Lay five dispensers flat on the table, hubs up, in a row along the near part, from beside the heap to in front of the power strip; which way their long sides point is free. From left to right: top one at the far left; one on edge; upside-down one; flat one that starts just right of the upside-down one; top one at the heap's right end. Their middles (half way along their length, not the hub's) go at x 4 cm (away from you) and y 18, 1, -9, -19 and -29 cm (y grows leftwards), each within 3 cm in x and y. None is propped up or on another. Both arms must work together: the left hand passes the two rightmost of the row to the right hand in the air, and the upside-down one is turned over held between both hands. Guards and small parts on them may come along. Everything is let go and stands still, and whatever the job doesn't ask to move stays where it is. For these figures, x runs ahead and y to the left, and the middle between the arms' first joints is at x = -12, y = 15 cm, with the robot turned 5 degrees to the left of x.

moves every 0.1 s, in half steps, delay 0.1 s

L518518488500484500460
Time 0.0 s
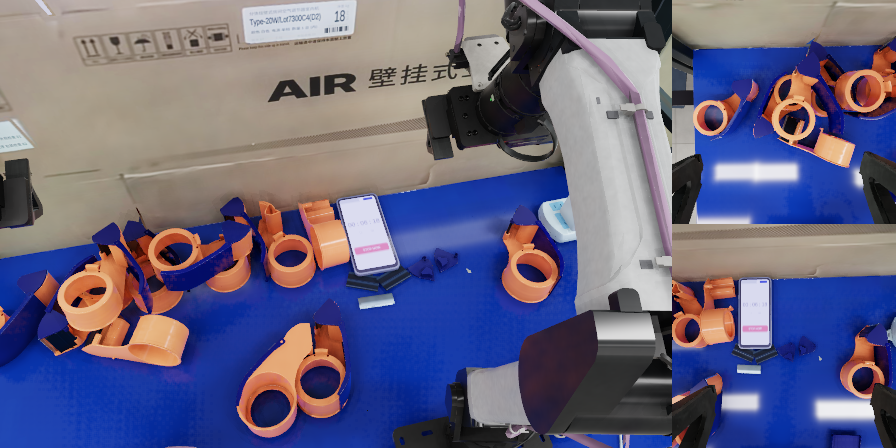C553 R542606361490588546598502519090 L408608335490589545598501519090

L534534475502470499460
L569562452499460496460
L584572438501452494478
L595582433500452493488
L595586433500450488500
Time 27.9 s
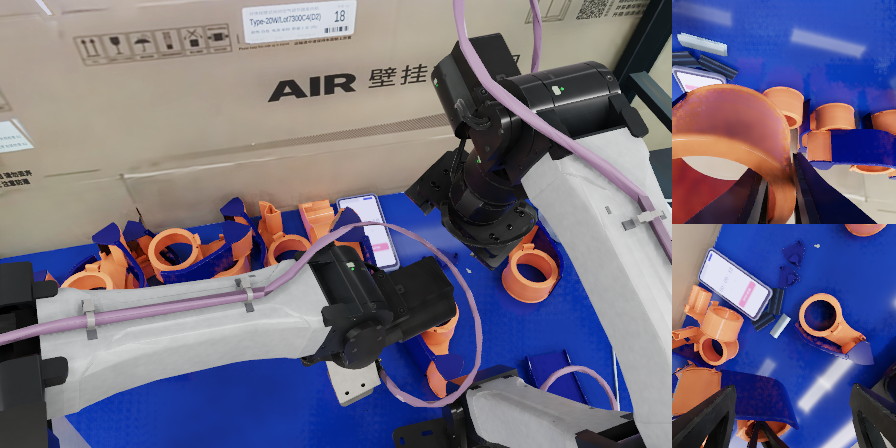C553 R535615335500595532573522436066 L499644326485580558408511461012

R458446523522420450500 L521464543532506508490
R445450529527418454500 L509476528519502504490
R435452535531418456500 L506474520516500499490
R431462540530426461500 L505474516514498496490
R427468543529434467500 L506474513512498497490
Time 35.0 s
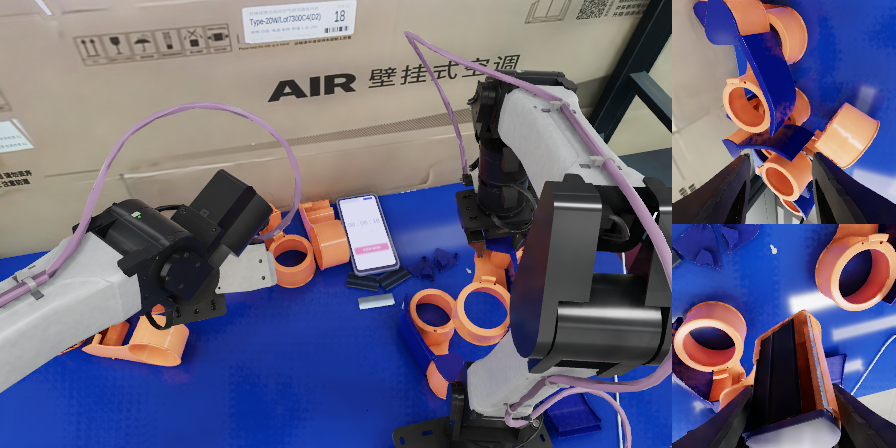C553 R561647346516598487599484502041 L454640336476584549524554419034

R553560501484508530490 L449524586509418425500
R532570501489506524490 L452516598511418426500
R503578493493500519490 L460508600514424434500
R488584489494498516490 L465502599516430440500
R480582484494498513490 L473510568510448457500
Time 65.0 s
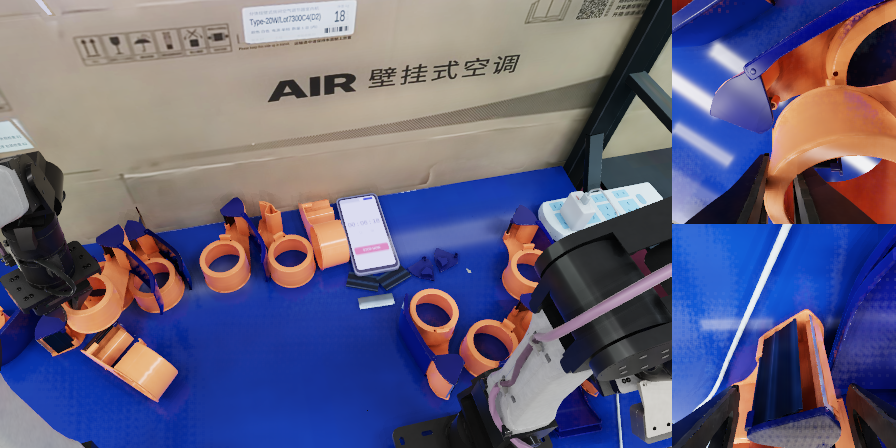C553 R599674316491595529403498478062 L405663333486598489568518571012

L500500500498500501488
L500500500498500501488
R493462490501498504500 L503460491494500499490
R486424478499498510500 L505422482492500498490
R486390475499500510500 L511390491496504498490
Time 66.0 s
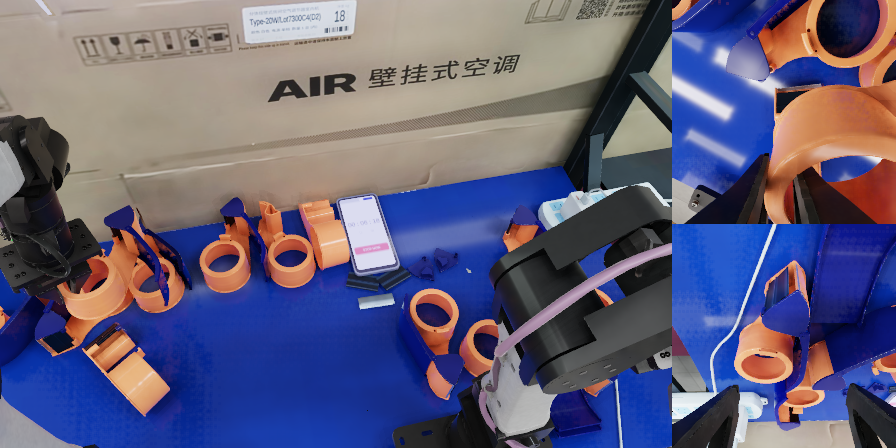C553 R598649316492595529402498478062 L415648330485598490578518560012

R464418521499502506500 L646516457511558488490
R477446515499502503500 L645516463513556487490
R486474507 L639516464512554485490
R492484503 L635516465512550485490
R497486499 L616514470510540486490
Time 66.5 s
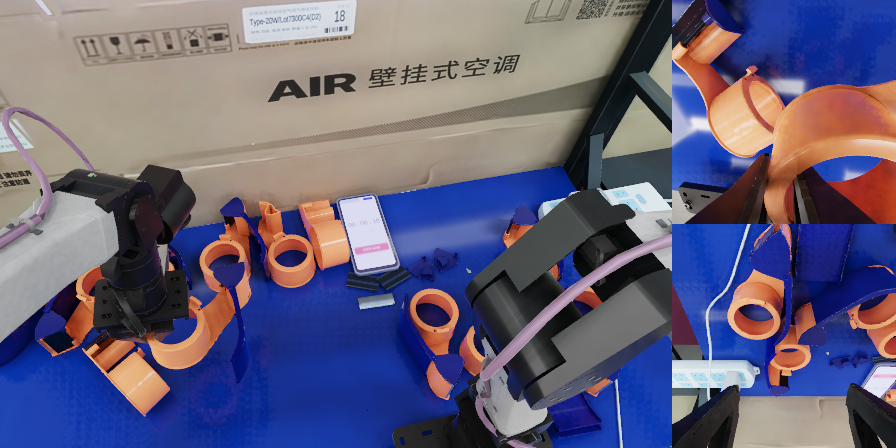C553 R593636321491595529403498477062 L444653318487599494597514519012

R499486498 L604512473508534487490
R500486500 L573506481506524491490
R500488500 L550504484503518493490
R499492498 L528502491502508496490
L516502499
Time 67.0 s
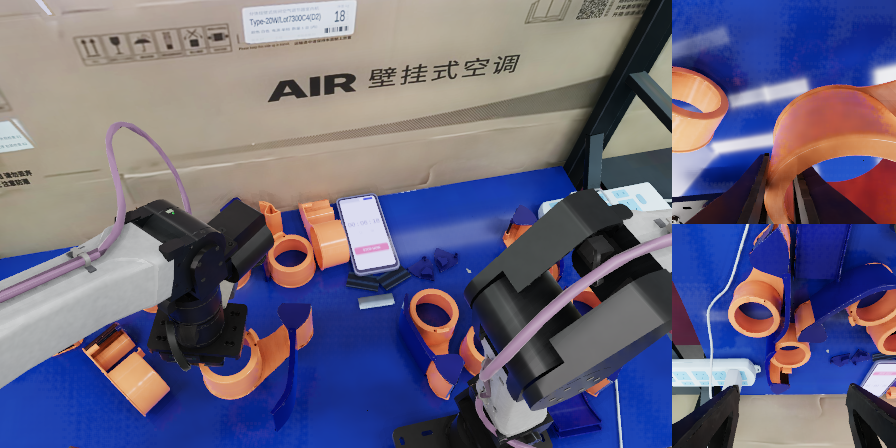C553 R593635321491595529403498478062 L460655312489599498599511494012

L511502502
L509500503504498495490
L509500503504498495490
L509500503504498495490
L508500502
L507500500
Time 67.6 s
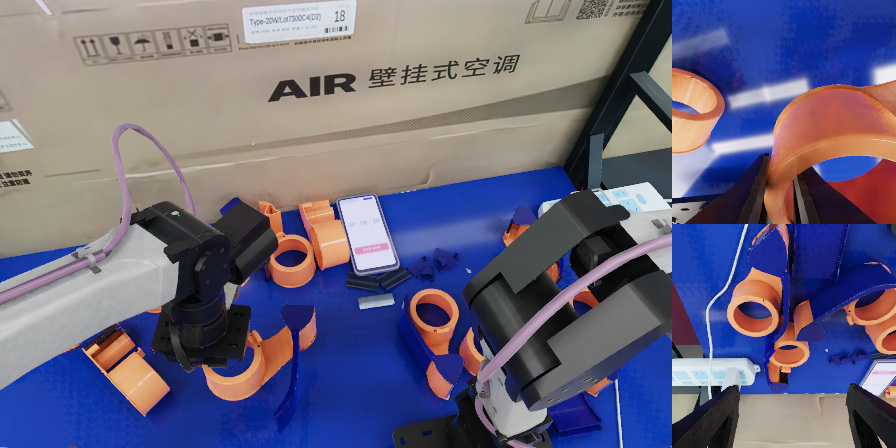C553 R593634320491595529403498478062 L461656312489599498599511494012

L504498499
L503496501
hold
hold
hold
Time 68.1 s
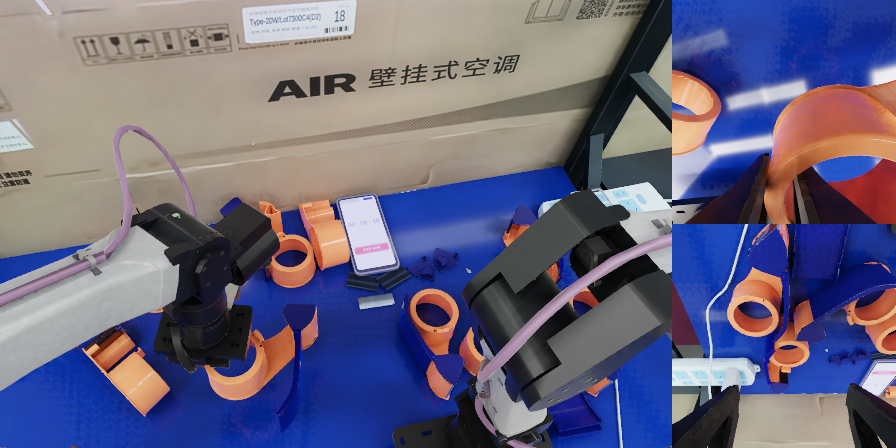C553 R593634320491595529403498478062 L461656312490599499599510494012

hold
hold
hold
L504532517505502497490
L510564534509504496490
L506584534509504499490
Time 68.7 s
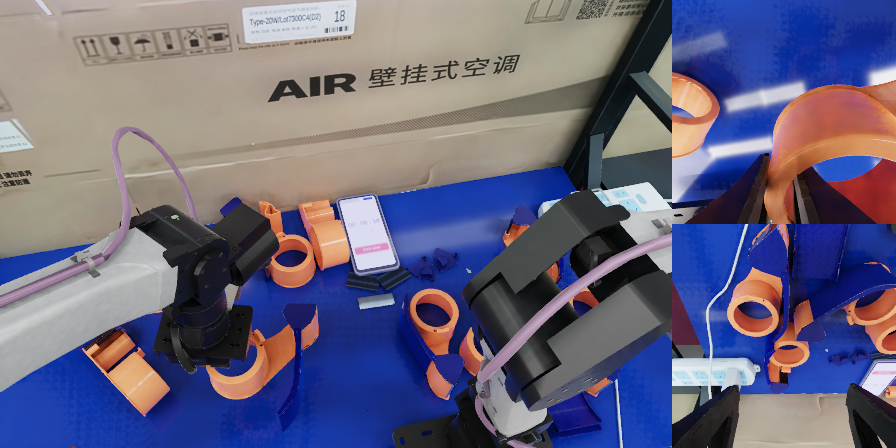C553 R593634320491595529403498478062 L462657312491600500599509494012

L503588534507506500490
L500578526506504501490
L499570520506506501490
L498556508501504502490
L494546499498504504490
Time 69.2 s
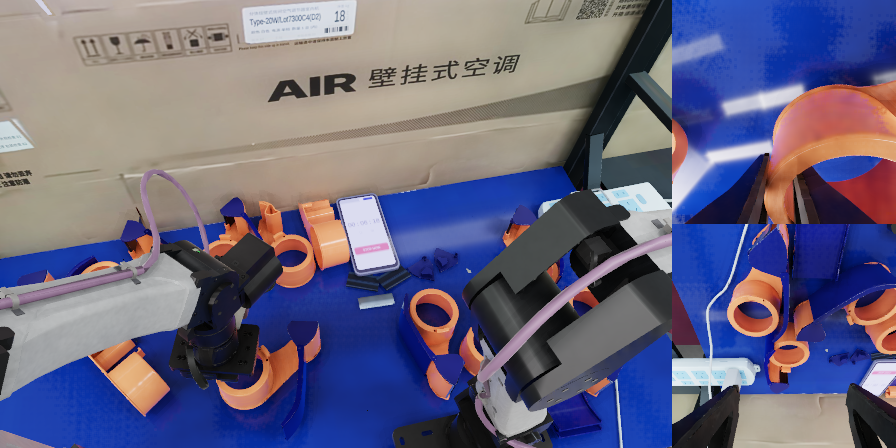C553 R593634320491595529403498478062 L462671314491600501599509494012

L496528501
L496518501
L497512502
L496510501
L494510499498504504490
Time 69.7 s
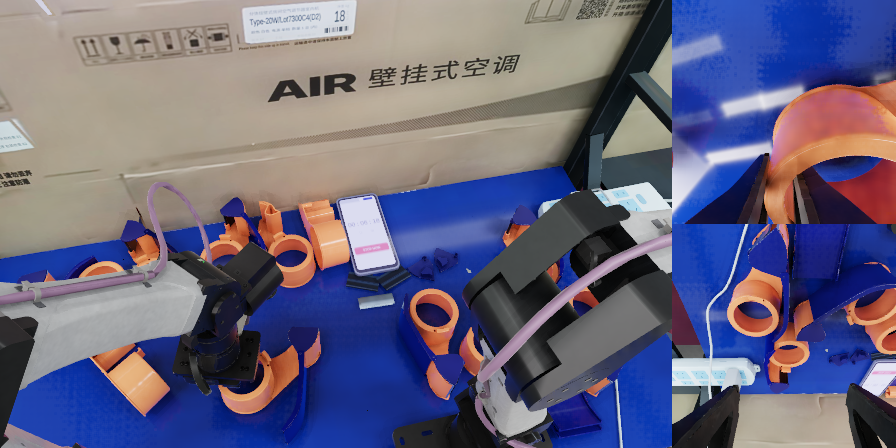C553 R593634320491595529403498478062 L461676314491600501599509493012

L494510499496504505490
L494510499498504504490
L494506499
hold
hold
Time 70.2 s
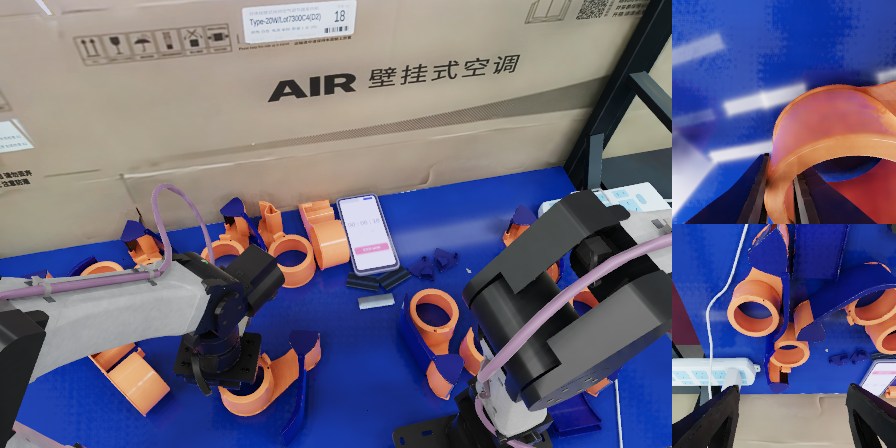C553 R593634321491595529403498478062 L461677314490600500599510492012

hold
hold
hold
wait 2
L497500499499498503540
L497500499499498503540
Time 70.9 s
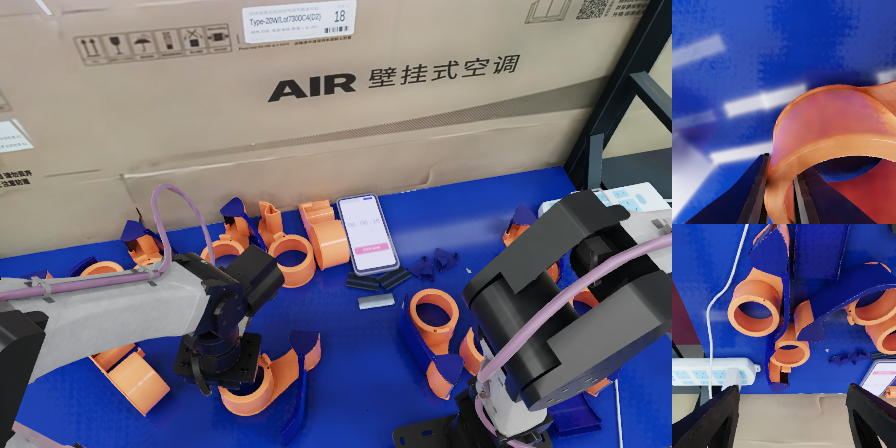C553 R593634321491595529403498478062 L461677314490600500599510491017

L497500499498498501535
L502498499498498501508
hold
hold
hold
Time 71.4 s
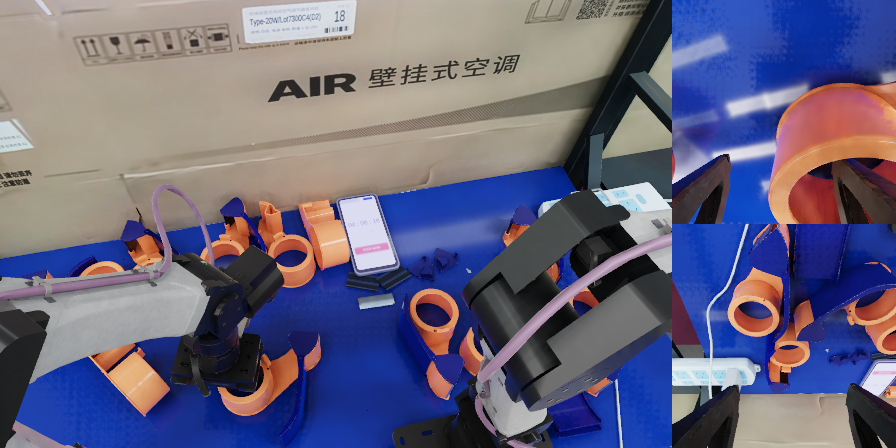C553 R593634321491595529403498478062 L461677314489599500599511491057

L504498502
L502462496497500499500
L501424490495500503500
L496398491493504504500
L489386490494506506500
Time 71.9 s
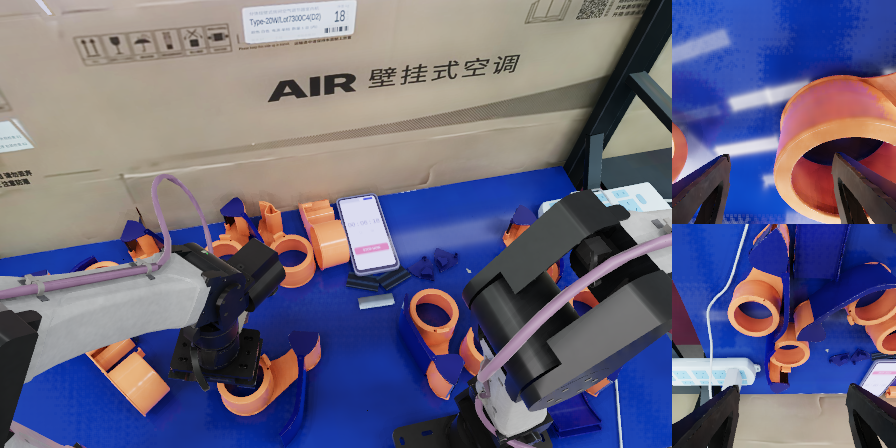C553 R593634321491595529403498478062 L461672314488599498599512492057

L454402511486510519500
L425418535479512530500
L399454566477510539500
L391486578474510541500
L406518571476510537500
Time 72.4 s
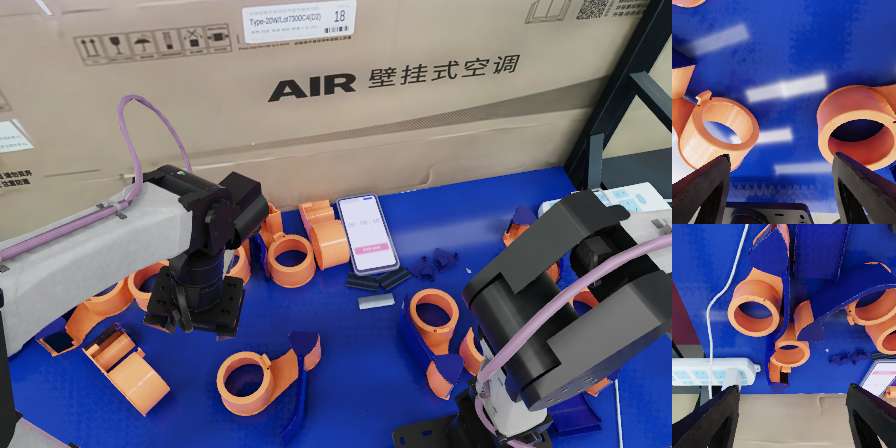C553 R593634321491595529403498478062 L453656324477597493597523492057

L424532566483510528500
L447536537486508519500
L465534516486506512500
L481518508493506504500
L490508507497506502500
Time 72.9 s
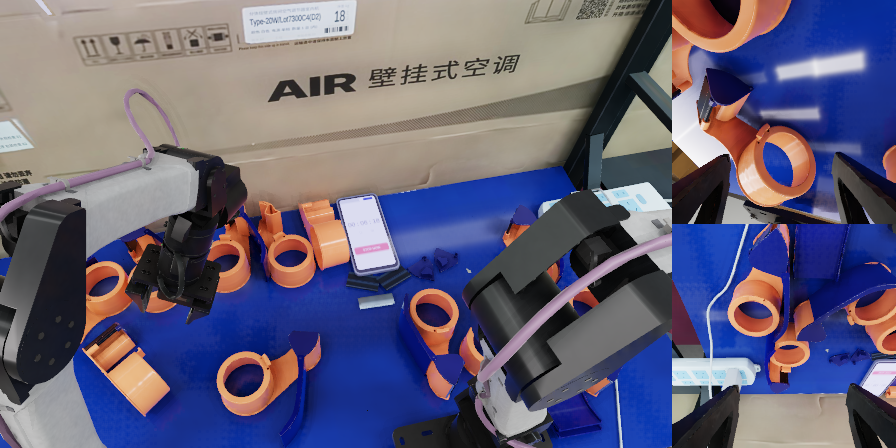C553 R593634321491595529403498478062 L440663332462590480593536487057

L495502508
L496500505
L496500505
L496500505
L496500505
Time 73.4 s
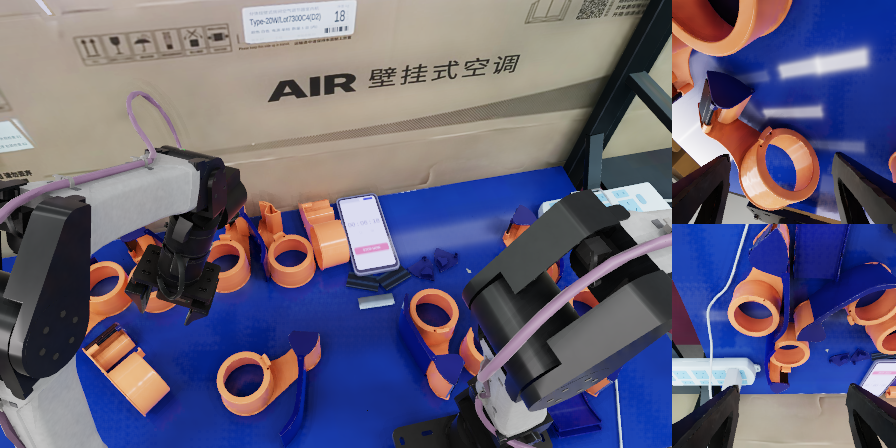C553 R593634321491595529403498478062 L440663332462590480592536485057

L498500504
hold
hold
hold
L497482478492520498532
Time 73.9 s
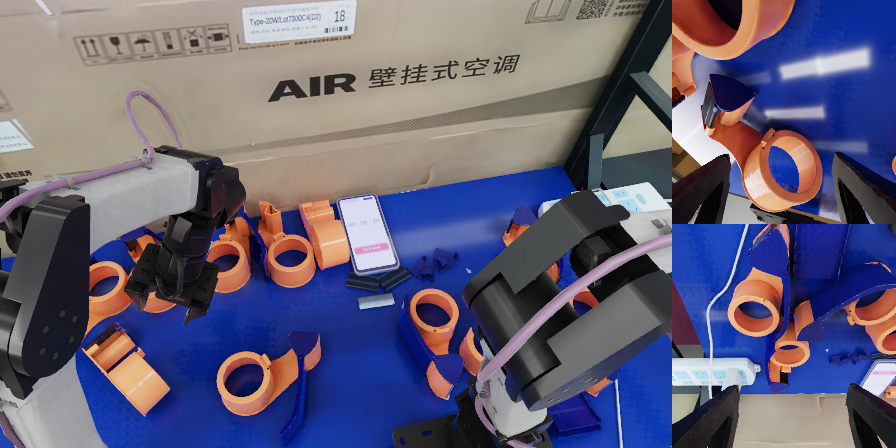C553 R593634321491595529403498478062 L440663333461590480592536484057

L494462454483542496532
L491460432478564493517
L488462412477576491500
L493492419483570492500
L497520433487558492500
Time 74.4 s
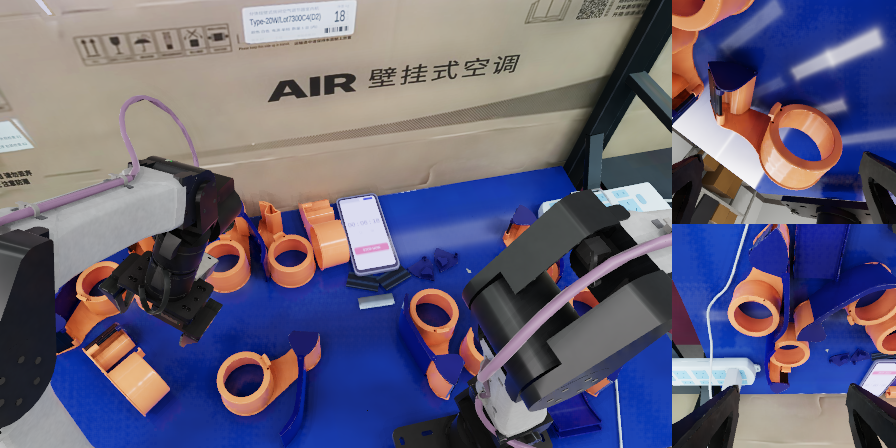C553 R593634321491595529403498478062 L438659325460590484585531457089

L497532447490540495500
L496530457490524495500
L500516474495514496500
L503506486498508497500
L505500492
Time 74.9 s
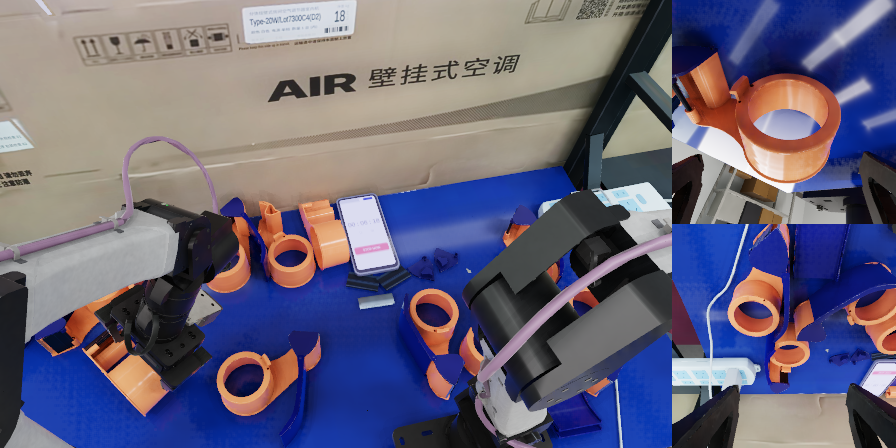C553 R593634321491595529403498478062 L437664315458589485575524438089

L505498492
L503498491
L503498491
L502500492
L503500493
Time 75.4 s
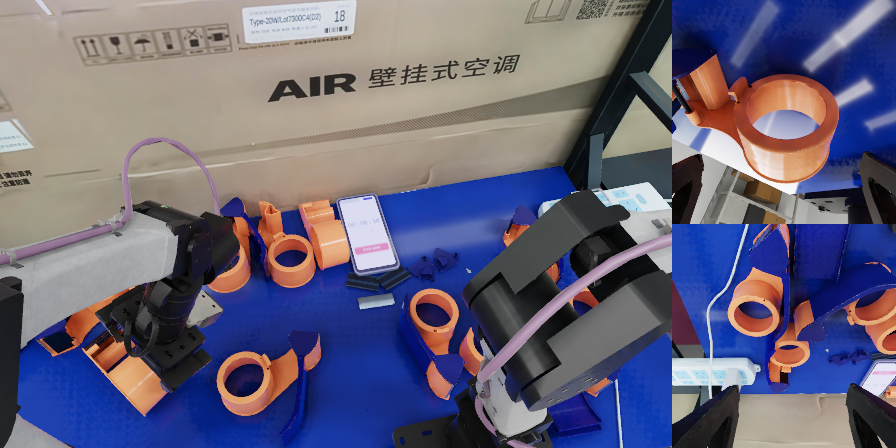C553 R593634321491595529403498478062 L437663315458590486574524437089

L502502496
hold
hold
hold
hold
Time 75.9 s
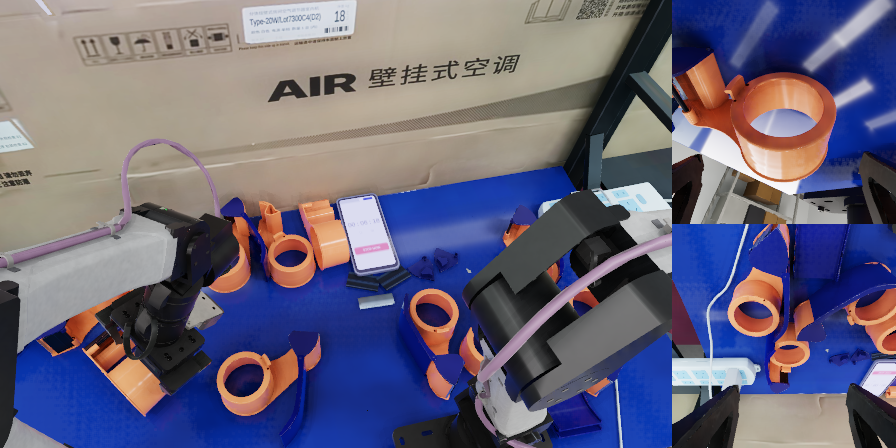C553 R593634321491595529403498478062 L437663314458590486574524437089

hold
L495522508505502497500
L489546517508504495500
L483558514507504496500
L477560515508504497500
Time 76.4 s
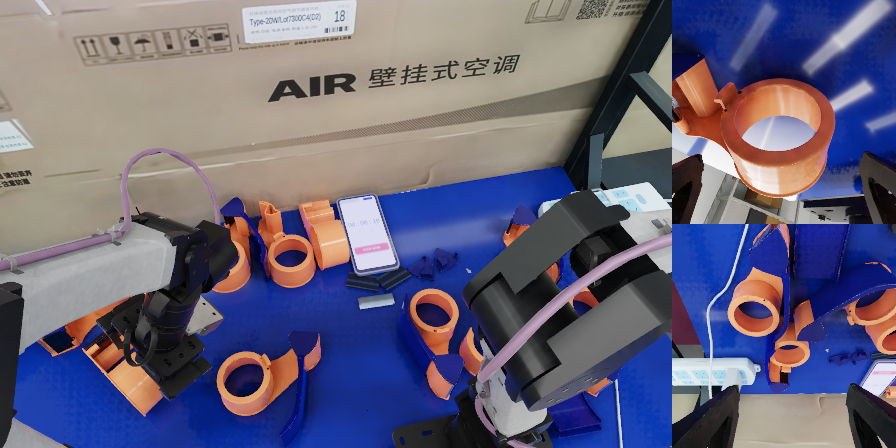C553 R593634321491595529403498478062 L436667313460591487573523436089

L476554504502502499500
L475550490495500503500
L481534493
L488520500
L492508505
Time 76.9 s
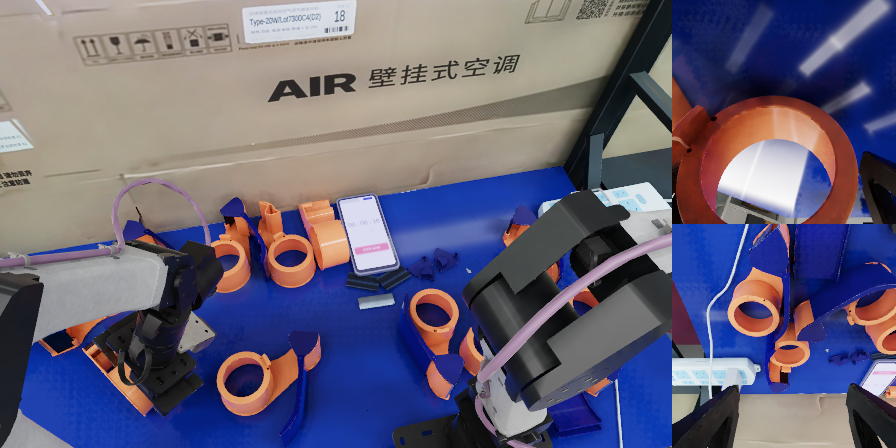C553 R593634321491595529403498478062 L433676311461591486573521436089

L492506505
L489504502
L491504501
L491502501
L494502502
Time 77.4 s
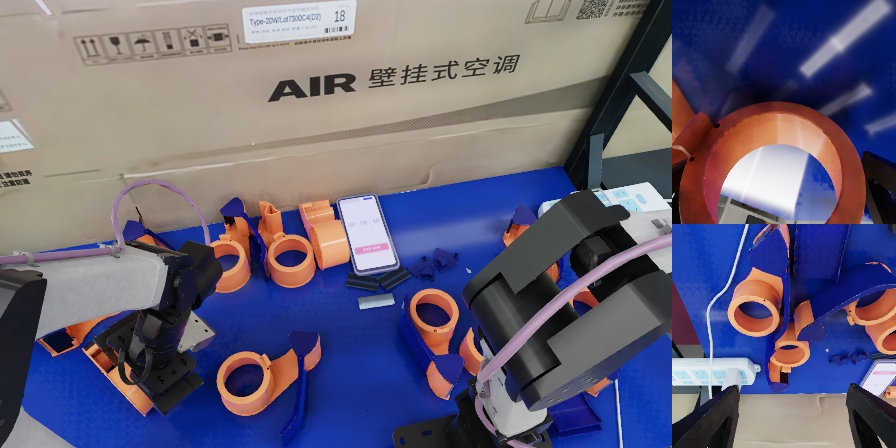C553 R593634321491595529403498478062 L432677312461591486573522436089

hold
hold
hold
hold
L501500502502500499460
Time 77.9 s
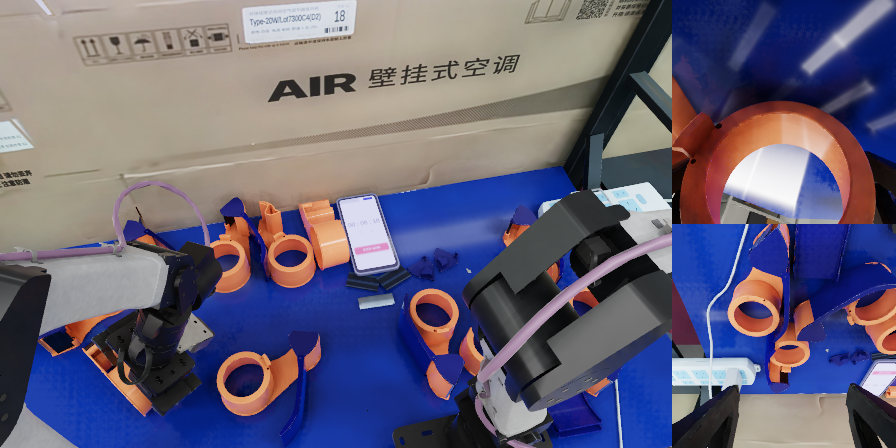C553 R593634321491595529403498478062 L431677312459590486573522435089

L501500502502500499460
L503500501502500499460
L502498499502500499460
L502498499502500499460
L500458493496500501490
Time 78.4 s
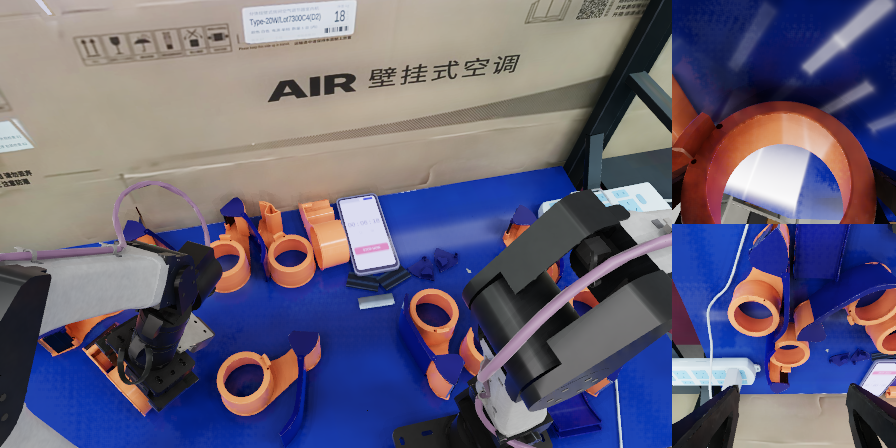C553 R593634321492595529403498478062 L431677312459590486573523435075

L497418485491500501490
L507390496497500495490
L517382504502498489490
L559402543524502468490
L597422583546504446490
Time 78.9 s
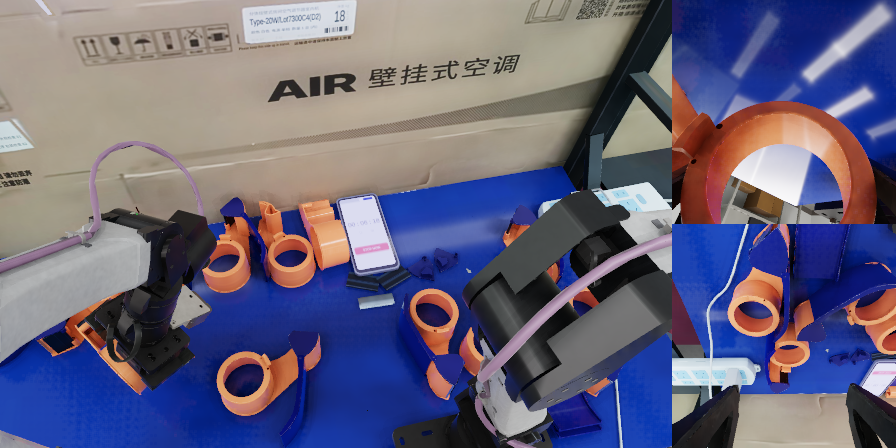C553 R593634321492595529403498478062 L434662316463593491574523437075

L631444591561504432490
L652454590568504425490
L670456573570502424490
L676456562571498423490
L680456545571494425490
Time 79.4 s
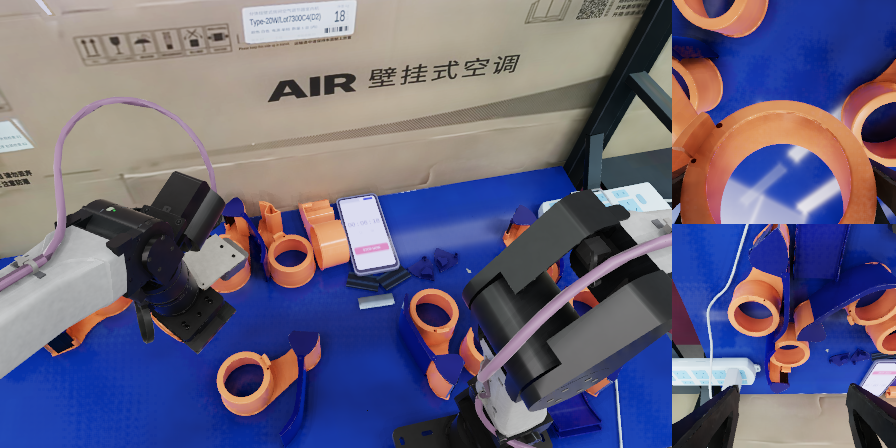C553 R593634321492595529403498478062 L456653328498597526579517441075

L679450541572492424490
L679446526570490424490
L677442518570488424490
L675444505563488425490
L673444495561488425490
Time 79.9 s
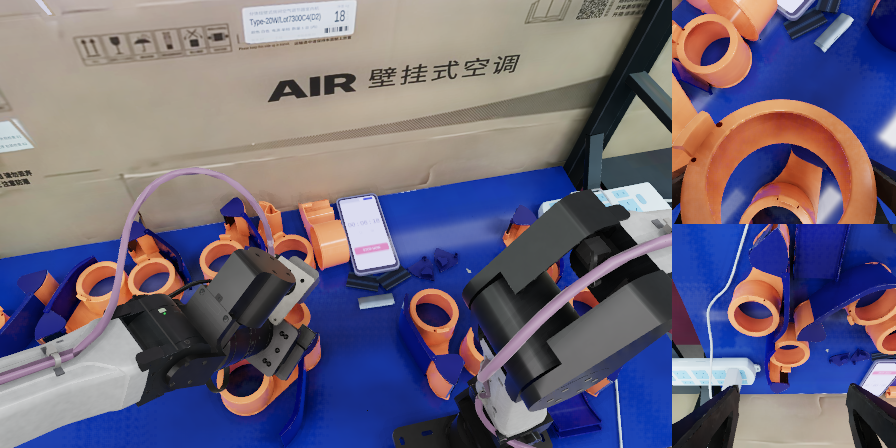C553 R593634321492595529403498478062 L487654325531578555579510440075

L662452485552488430490
L650458474546490434490
L631458474538492442490
L614460473533494448490
L584468479522496460490
